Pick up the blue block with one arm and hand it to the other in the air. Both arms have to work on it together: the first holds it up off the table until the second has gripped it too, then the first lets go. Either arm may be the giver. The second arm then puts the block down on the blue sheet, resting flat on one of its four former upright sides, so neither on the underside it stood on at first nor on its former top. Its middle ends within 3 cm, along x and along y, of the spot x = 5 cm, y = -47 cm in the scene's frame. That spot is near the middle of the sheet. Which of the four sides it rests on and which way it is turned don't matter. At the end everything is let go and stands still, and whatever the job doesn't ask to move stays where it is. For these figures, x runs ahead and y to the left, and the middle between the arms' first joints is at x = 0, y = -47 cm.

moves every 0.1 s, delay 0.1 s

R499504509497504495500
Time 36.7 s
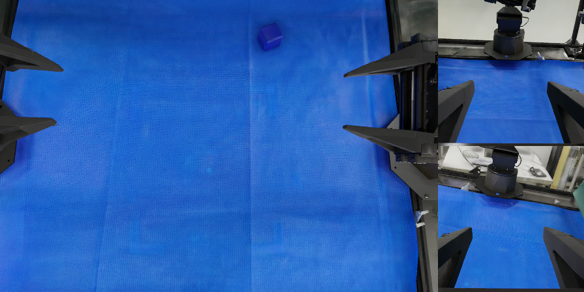C578 R542596286400503501501480598056 L457592285600502500500497400056

R498507518495507491500
R495512533490513484500
R493514542486518479500
R493517548484520477500
R494518549483521477500
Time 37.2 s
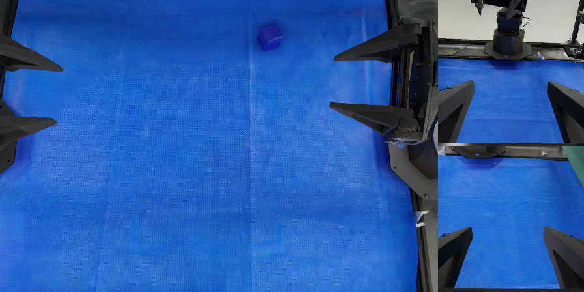C578 R540603297405528516514492599056 L457592285600502500500497400056

R493518547482521478500
R493519547482521479500
R493520546482521479500
R494519546482521480500
R494521545482521480500
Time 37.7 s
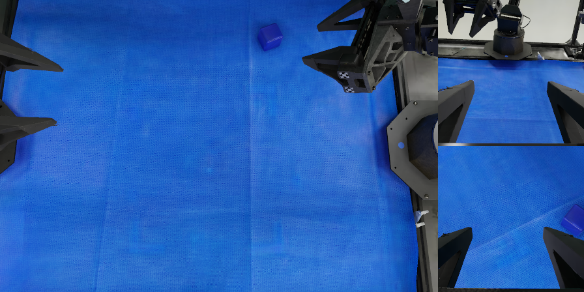C578 R538616317431566529546510588056 L457592285600502500500497400056

R494523545481521481500
R494524544482521481500
R494525543481521481500
R495528540482520481500
R495530538482520481500
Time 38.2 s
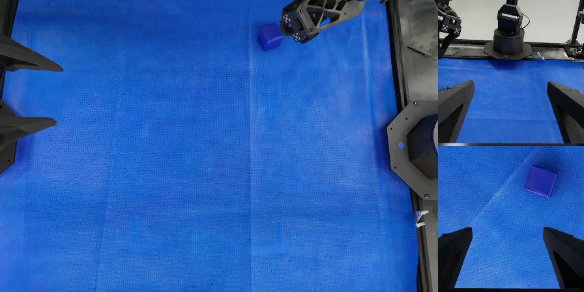C578 R536631336467592521576513563056 L457592285600502500500497400056

R495531531483518482500
R496531525485516483500
R497524516489511487500
R498517510492508490500
R498504507497504495500
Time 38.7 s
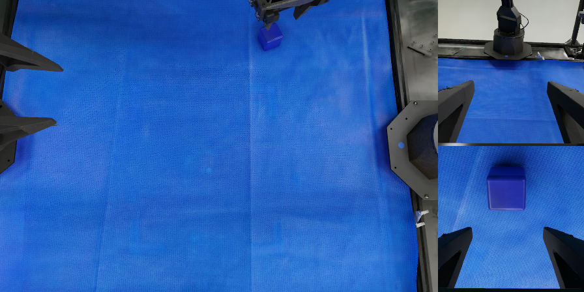C578 R536650346500600500592500539056 L457592285600502500500497400056

R497494505
R497489505
R497488505502500503500
R497488504502500503500
R497488504502500503500
R498488504502500502500
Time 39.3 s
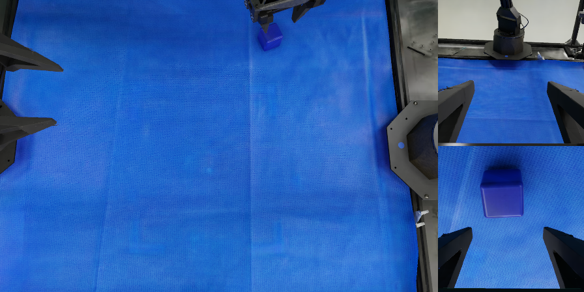C578 R535651346502600498593499537056 L457592285600502500500497400056

R498489503
R499492502
R499495501
R500498501
hold
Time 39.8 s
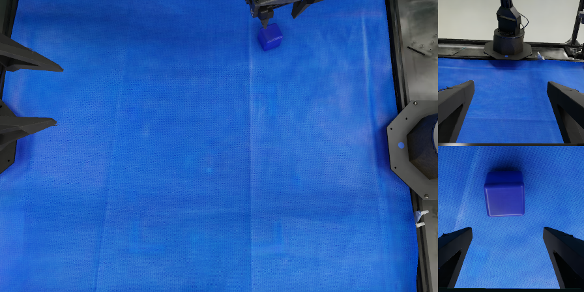C578 R535649347501600499593499537056 L457592285600502500500497400056

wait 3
R498516501500498500500
R496532502500496500500
R498545501499496500500
R502552498498497498500
R504545496498498498500
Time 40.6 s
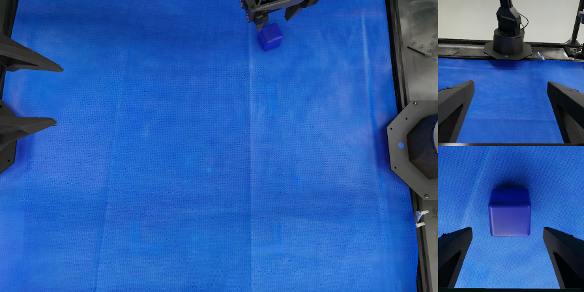C578 R532658349498600501591501540056 L457592285600502500500497400056

R505537496498499497500
R505525495498500497492
R506517495498500497492
R506512495498500498495
R505511495498500498500
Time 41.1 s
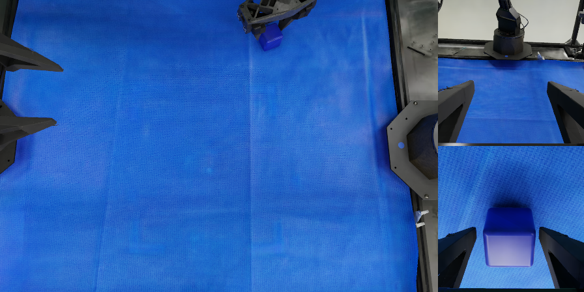C578 R532664349498600502591501541049 L457592285600502500500497400056

R506511495498500498500
R506511494498500497500
R504509496498500498475
R502505497499500499475
R501503498499500499484
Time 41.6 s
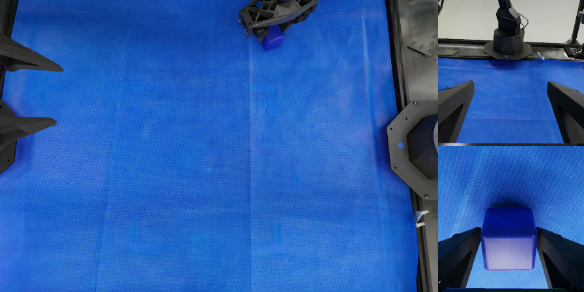C578 R533666349500600500591500541041 L457592285600502500500497400056

R501503498499500499484
R501502498499500499484
R501502498
R501502499
hold
R501502499
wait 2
R501502499
R501502499
hold
R499487498 L502503500
R499474495499499499490 L504507500500500499500
R490453484502499503490 L508514501500500498500
R477433476506500509490 L511519501500500497500
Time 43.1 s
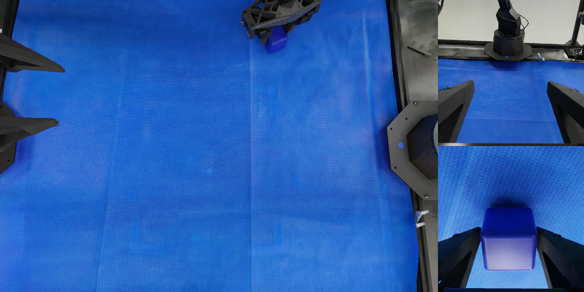C578 R535663346503600497591498540041 L458594284600501500500497400056

R466429463509505516490 L515524502501500496500
R464435454510510521490 L518528503501500495500
R464445447507511524490 L519529504500500495500
R462450444505511526490 L520529504500500495500
R461456442501510527490 L520528504500500494500
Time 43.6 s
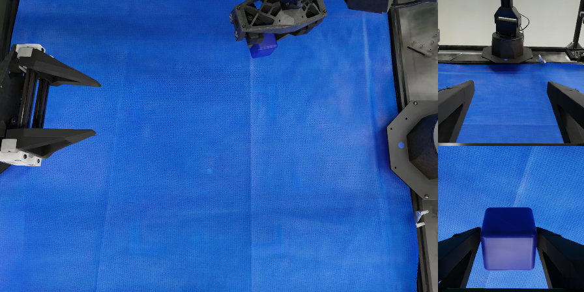C578 R521639326476597509594520526041 L466606285600494498498499400056

R461459441499509527490 L521527504500499494500
R461462440495508527490 L522524504501499494500
R461463438493507527490 L525520503501500493500
R464466443490506525490 L527512503501500493500
R467470447489505523490 L527508504500500493500
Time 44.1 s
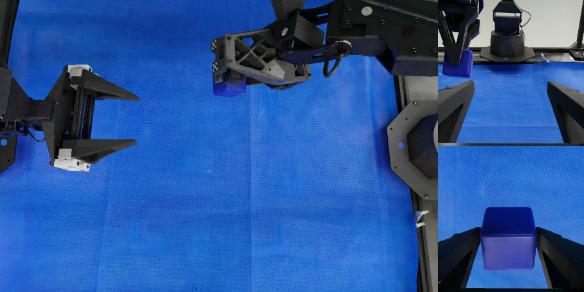C578 R505626300444583507583556508041 L476619285599488498498500400056

R474475459491504519490 L522502504500500494500
R479479467492502515490 L518497503501500495500
R487484481496500510490 L511494503500499496500
R494488491499500506490 L505494503
R497490496500499503490 L502493503
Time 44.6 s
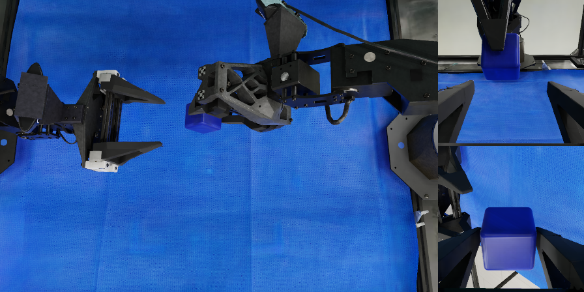C578 R498621288431572501572569496041 L483621285599485497497501400056

R497491497 L501494502
R497491497501499503490 L500494501
R497491498501499503490 L500494502
R497491498501499503490 L501494501
R498493498 L501495501
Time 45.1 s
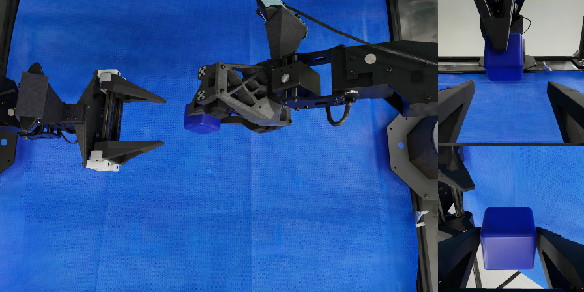C578 R497620288430572501571570496041 L483621285599484498498501400056

R498495499 L500496501
R499496499 L499497501
R499497500 L500498501
R499497500
R499498500
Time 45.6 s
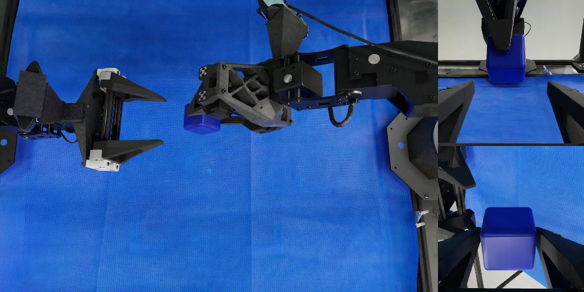C578 R497619287429571501571571497041 L483620285598482498498501400056

hold
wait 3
L514499501
L529497503
L536498502
L537498501
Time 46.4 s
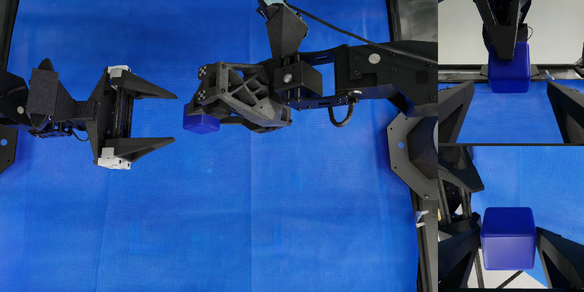C578 R497619287429571501570571497041 L491618286598481498498501400056

L530499500
L522500498
L512501498500501501492
L506502497500501501492
L502502497
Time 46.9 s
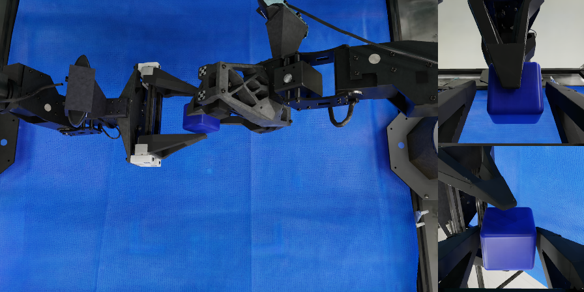C578 R497619287429571501570571497041 L499617287598482498498501400050

L501503498
L501502498
L501502498
L501502498499500501475
L501500498500500500475
L500500500500500500486
